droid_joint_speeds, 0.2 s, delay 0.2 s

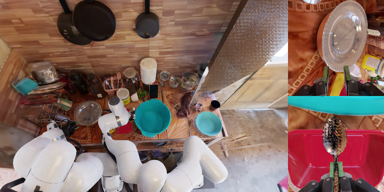R joints -58 -67 101 -113 72 108 102, 334 205 79, 0 0 -100, -100 -8 0, 10. L joints -6 -17 67 -158 -50 144 41, 301 545 132, 61 -29 -74, 66 -32 68, 32. Camera -91 28 1210, 49 0 -87, -5 -100 -2

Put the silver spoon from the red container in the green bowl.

[0.05, 0.09, -0.19, 0.04, -0.15, -0.15, 0.06, 1.00, 0.00, 0.00, 0.00, 0.00, 0.00, 0.00, 0.00, 0.65]
